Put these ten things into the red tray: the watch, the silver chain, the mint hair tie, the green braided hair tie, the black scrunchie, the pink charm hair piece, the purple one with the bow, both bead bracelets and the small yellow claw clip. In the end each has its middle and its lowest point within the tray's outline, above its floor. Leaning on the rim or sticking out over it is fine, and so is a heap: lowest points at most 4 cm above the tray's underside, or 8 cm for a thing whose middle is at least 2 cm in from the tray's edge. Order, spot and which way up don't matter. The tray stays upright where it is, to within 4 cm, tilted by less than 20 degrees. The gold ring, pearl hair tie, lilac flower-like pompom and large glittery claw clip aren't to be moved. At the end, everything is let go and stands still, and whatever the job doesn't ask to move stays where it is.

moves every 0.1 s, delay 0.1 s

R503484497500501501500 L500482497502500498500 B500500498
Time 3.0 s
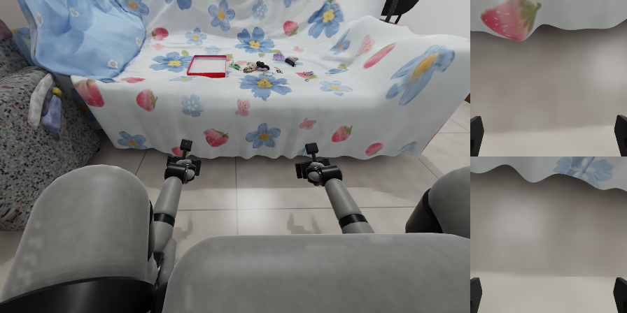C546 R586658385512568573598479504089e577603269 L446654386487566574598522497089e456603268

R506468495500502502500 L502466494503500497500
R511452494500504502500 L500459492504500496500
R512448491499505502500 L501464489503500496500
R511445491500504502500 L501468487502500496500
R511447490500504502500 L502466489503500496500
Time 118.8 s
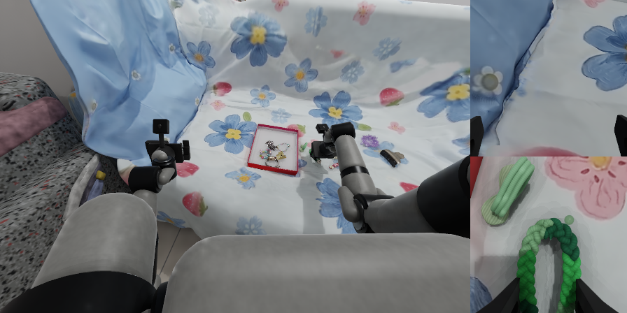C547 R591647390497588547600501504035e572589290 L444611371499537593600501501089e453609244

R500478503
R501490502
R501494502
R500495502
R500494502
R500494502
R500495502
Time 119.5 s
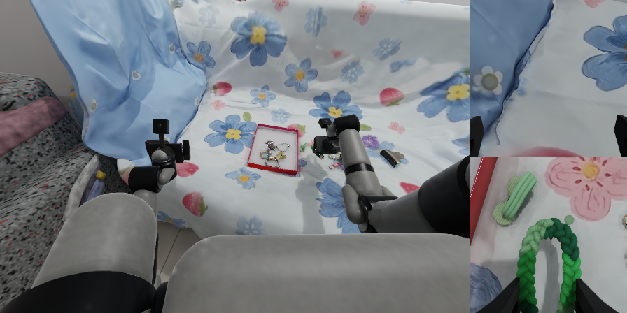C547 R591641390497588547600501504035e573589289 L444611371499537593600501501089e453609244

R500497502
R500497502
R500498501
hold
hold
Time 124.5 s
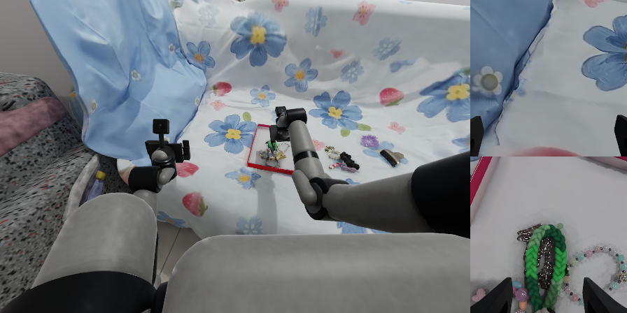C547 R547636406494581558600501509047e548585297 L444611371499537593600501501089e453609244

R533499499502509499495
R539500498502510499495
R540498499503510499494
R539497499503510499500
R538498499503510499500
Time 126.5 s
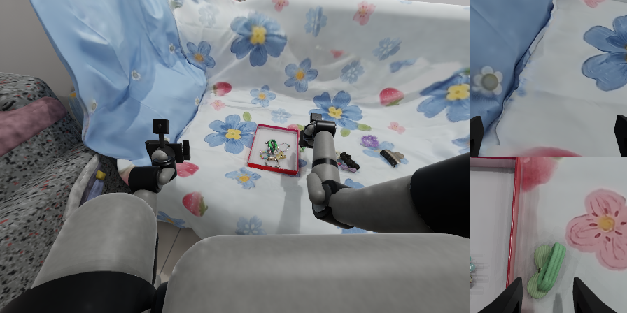C547 R583641403514577562598500478034e553587296 L444611371499537593600501501089e453609244

R502495503
R502495503
R502495502
R501497501
R501498500
hold
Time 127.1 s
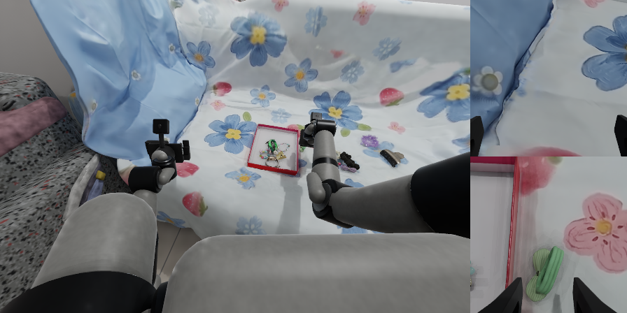C547 R583640404515577562597500478034e553585297 L444611371499537593600501501089e453609244

hold
R500507502498502501500
R501516505496503502500
R498517505497502502500
R498510506
R501507504
R504507500
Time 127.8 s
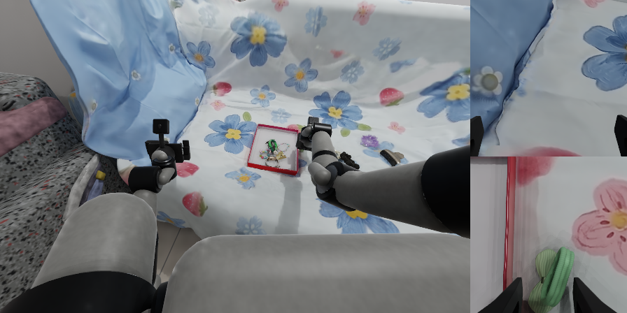C547 R582648406515579559597501474034e554578302 L444611371499537593600501501089e453609244

R504504500
R503502500
R502499501500500499467
R502499500500500500467
R502498500500500500482
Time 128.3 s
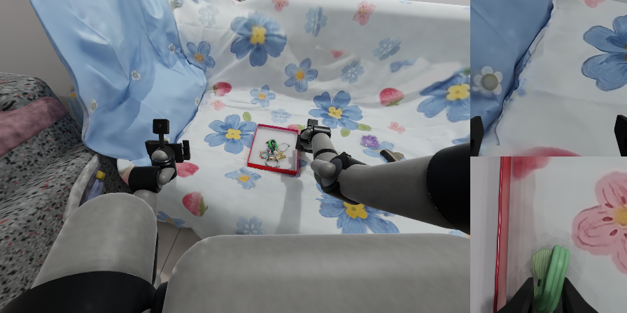C547 R583650406515579559597501474014e556575303 L444611371499537593600501501089e453609244

R502499499500500500492
R501500499499500500493
R500502498499500500493e501497501
R500489499
R501473501
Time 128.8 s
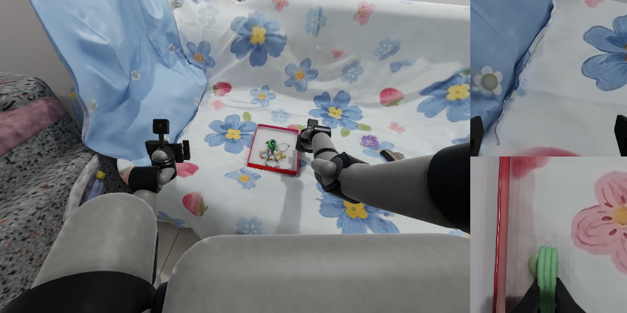C547 R584649406516579559596500474008e556575303 L444611371499537593600501501089e453609244

R496471500
R491474499
R495486499
R497496500
R496502499
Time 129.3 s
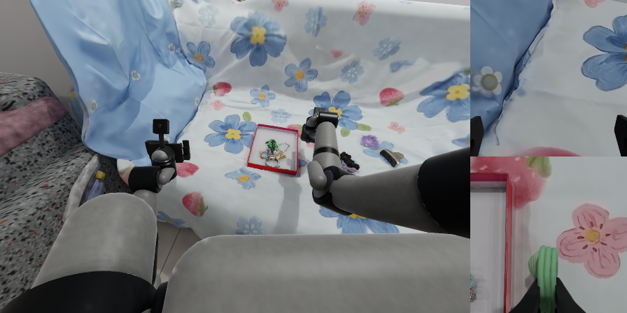C547 R585636406517578560596500473008e552581300 L444611371499537593600501501089e453609244

R496502500
R496502500
R496501500
R497499501
R498499501
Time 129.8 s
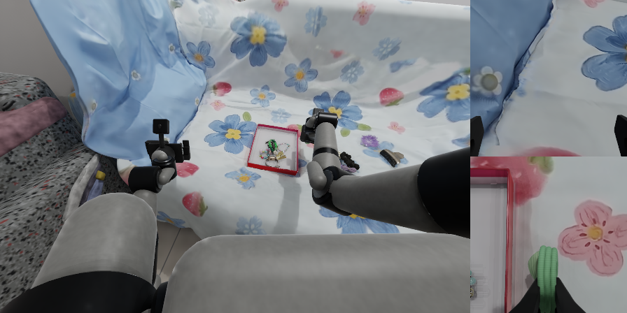C547 R584637406516579559596500473008e552581300 L444611371499537593600501501089e453609244

hold
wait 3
R497491497
R495481495
R486482487
R479490478499500500493
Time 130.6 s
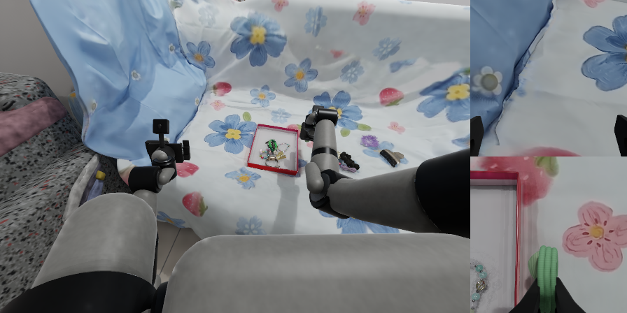C547 R582631405516578560597500474008e550583298 L444611371499537593600501501089e453609244

R474503470497500502493
R476507469497501501493
R478505470
R476503471
R478505471498501501493
